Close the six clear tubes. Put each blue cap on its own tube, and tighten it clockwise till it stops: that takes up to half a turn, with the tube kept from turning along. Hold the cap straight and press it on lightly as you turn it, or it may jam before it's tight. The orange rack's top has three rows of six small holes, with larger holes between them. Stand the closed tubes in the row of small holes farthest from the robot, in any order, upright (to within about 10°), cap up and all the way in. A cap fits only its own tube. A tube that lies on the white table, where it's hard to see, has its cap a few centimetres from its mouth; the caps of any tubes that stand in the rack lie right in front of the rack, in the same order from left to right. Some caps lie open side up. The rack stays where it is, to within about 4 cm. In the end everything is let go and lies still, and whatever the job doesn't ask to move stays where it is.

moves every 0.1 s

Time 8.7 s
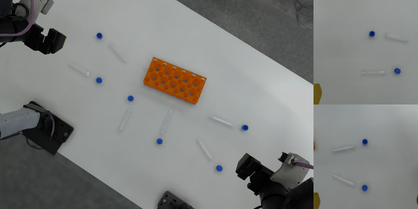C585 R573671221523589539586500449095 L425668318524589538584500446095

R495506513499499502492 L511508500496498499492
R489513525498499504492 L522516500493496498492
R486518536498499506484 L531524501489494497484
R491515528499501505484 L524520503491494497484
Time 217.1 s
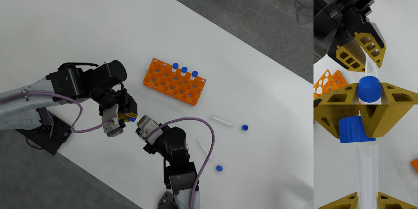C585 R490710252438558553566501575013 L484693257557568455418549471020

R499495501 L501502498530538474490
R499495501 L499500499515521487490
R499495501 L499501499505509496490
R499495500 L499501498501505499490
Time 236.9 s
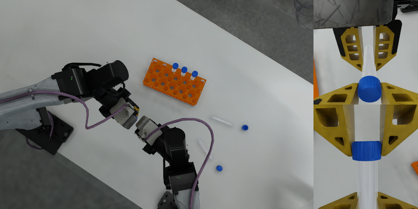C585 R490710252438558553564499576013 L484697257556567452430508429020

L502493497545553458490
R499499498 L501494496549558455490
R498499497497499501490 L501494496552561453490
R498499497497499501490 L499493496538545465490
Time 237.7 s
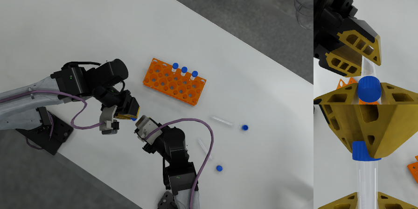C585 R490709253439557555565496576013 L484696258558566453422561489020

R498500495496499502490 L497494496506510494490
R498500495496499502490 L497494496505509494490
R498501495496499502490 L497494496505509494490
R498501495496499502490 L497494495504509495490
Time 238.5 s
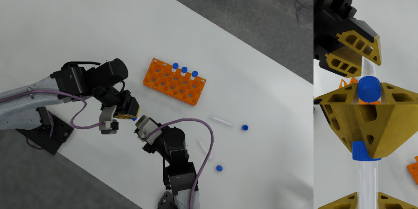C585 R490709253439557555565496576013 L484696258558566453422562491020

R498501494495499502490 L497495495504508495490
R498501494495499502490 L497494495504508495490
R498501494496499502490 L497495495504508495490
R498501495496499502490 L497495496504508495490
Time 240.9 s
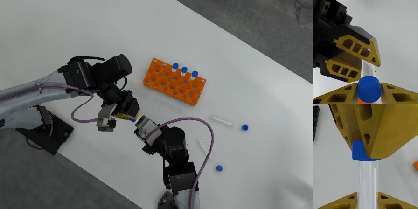C585 R489709251437558552564501577013 L484696256553562443423564498020

R501501504506496499490 L500494496498503498500
R501501507510492500490 L499494497498503498500
R501501507512490500490 L499494497498503498500
R499501509514487501490 L498495497498502499500
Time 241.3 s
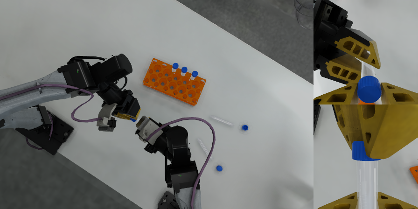C585 R490709253436556552561496580013 L484696257554562443424565499021

R499502509516485501490 L498495497498503499500
R498501508514487502490 L498495496498503499500
R497501505511490502490 L498495496498503499500
R497501502506494502490 L498495495498503499500
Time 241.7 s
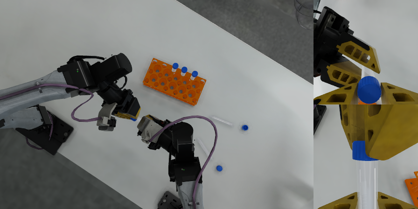C585 R491710256430550551551485585013 L484696257554562443425566499021

R497501501504496502490 L498495495498503499500
R497501500502497502490 L498495495498503500500
R497501500501498502490 L498495495498502500500
R497501500501498503490 L498495495498502500500
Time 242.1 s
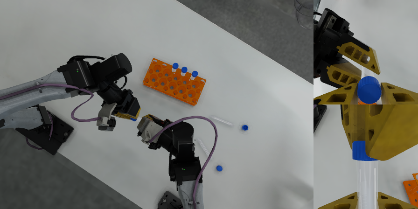C585 R491710256429549551550483585013 L484696257554562443425566499021

R497501500500498503490 L498495496498502500500
R497501500501498503490 L498495496498502500500
R497501500500498503490 L498495496498502500500
R497501500500498503490 L498495496498502500500
R497501500500498503490 L498495496498502500500
R497502500 L498496496498502499500
R498502500 L499497496498502499500
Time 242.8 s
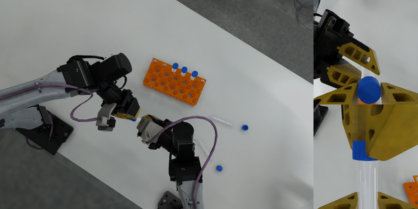C585 R490709256428548551549483586013 L484696257554562443424565499021

R498503500 L499497497
R499502500 L500497497
R499503500 L500497497
R499503500 L500497497
R499503500 L500497497
R499503500 L500497497
R499503501 L500498498
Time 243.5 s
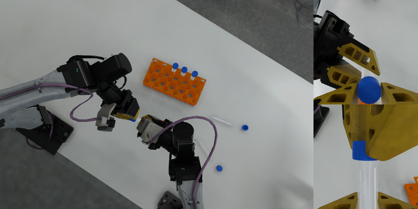C585 R490709256428547550548483586013 L484695257553562442424565499021

R500503501 L500498498
R500502501 L501498498
R501502500 L501497498
R501502500 L501497498
R501502500499501500534 L501497498499501498490
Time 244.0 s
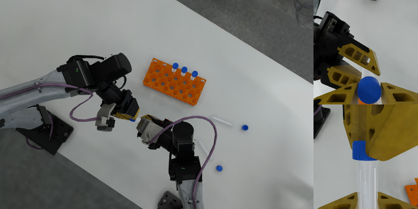C585 R490709256427547550548483586017 L484695256553561442424565499021

R501502501499501500534 L501498498
R501503501499502500524 L502498499
R501505499497502500500 L502501502
R501506498497502500500 L502502503
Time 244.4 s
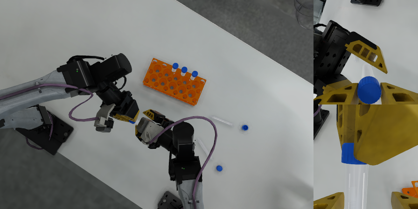C585 R489708257427545551548480586045 L484694255553558439426567499020

R502507498496502500500 L502503504
R502507497496502500500 L502503504502498501490
R502507497495501500500 L502503505502498501490
R502508497495501500500 L502503505503498501490
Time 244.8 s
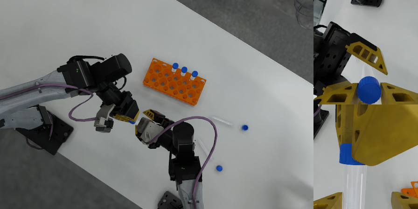C585 R489708257427545551548480586045 L484694255553558438426567499020

R502508497495502500500 L502503505503498501490
R502508497495502500500 L502503505503498501490
R502508497495502500500 L502503505502498501490
R513502491495502499500 L502503505502497502490
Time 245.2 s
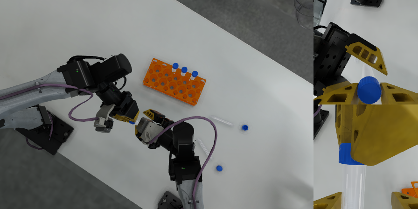C585 R489708257427545551548480586045 L483694255553558438426567500020

R525496485495502499500 L502503505502497502490
R536494488495504496500 L511498516502491507490
R540493493496505493500 L520493526500484512490
R540500505496506488507 L523493531499480516490
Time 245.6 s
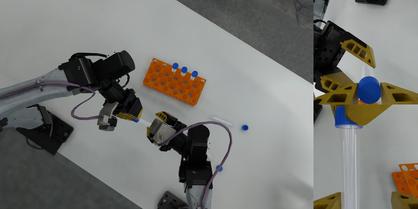C585 R501706256432548555552481583047 L488690257554558439425566496020

R539505512495506486507 L520499533499478518490
R536511515494506484500 L516503533500478518490
R540518515491507483500 L515504534500478517490
R543520514490508482500 L514503534500478517490
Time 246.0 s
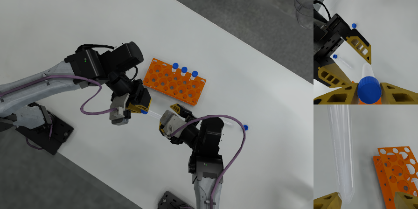C585 R513707262442558557554476580051 L494687263555563445419556483020

R546519514490508482500 L514503535500478516490
R533515507492506486500 L509506529501481514490
R534515504491505486500 L508507529501481513490
R536516502490504485500 L509506531501480514490
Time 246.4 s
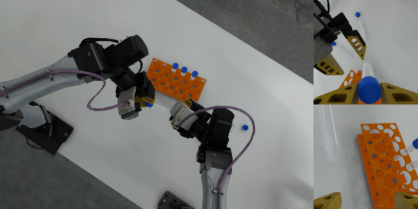C585 R524710266453568557556472578051 L497685268556567450417548471020

R545517505489505483500 L513503535501479514490
R536515501490504487500 L510505531502482511490
R535516496489503487500 L507507531502481512490
R537516494487502486500 L506507532501480512490
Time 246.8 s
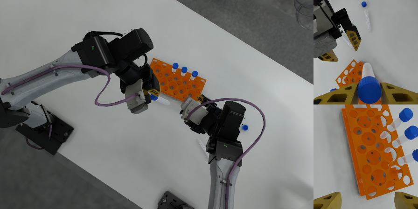C585 R535714269465576555555470578051 L500684273556570456418541460020

R545517496486503485500 L511504536501478512490
R536515495488502488500 L508505532502481510490
R535517489486501488500 L507506532502480511490
R536517485484500488500 L506506532501480511490
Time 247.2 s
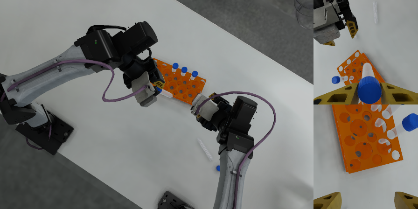C585 R547717270475584549553469579051 L503682278556573461421534449020

R544517486483500487500 L509504536501478511490
R535515485485500489500 L506506533501481510490
R533516481484499490500 L505507533501480510490
R534516477482498490500 L504507533501479510490
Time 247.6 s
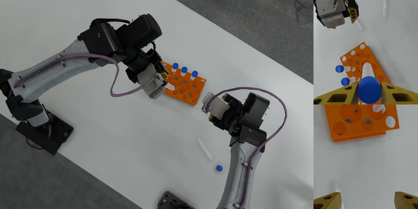C585 R558720269484589542551471581051 L506681283557575466425529440020

R541516477481498490500 L506506536501477510490
R533514478483499492500 L505506533502480509490
R530515473482498493500 L504507534502479509490
R530514470480496493500 L503507535501478509490
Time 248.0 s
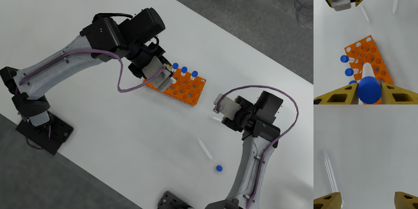C585 R571723266492595531547476585051 L508680288556578472433523429020

R536515469479496492500 L504507537501477510490
R529513471481497494500 L503507534502480508490
R527514467480496495500 L502508534502479508490
R527513464479495496500 L501508535501477509490
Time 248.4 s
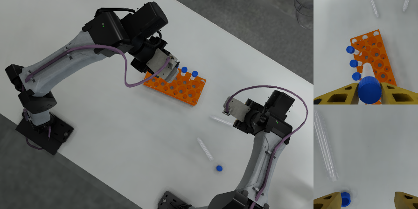C585 R582726262499598520544483588051 L509679293556580478442518420020

R530513464478494496500 L503506538501476508490
R528519463479495497500 L503508543501473509490
R521523463479495499500 L501511545500470511490
R509518470483495500500 L499523542499472514490
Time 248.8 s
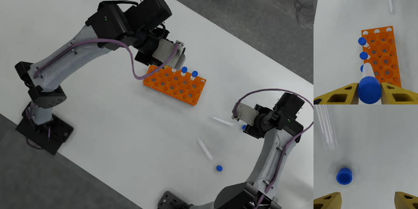C585 R592731256503600507540492591051 L512679300555582486457513411020

R502510477487496501500 L498535538497474517490
R498502483490497501500 L494544530497480519490
R497500485491499501500 L493544524498485518490
R497500485492499502500 L492538520500489515490
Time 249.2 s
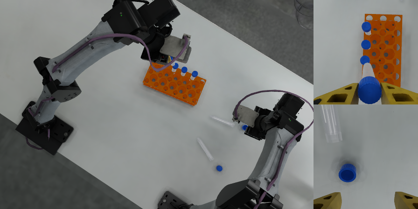C585 R593733254503600505538495592051 L512689304544589485467500405020

R496501486492499502500 L492529519502491512490
R496501486492499502500 L495520519504492508490
R496501486492500502500 L496519519505493506490
R496501486492500502500 L497518518505493505490
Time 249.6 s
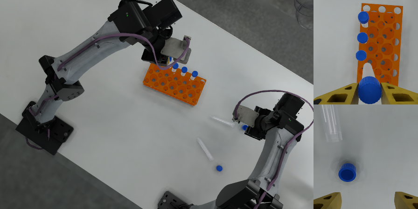C585 R593733254503600505538495592051 L511694304538591483469496405020

R496501485492500502500 L497520518505493505490
R496501486492500502500 L498513519507493503490
R496501486492500502500 L499509519508494502490
R496501486492500502500 L498506519508494501490
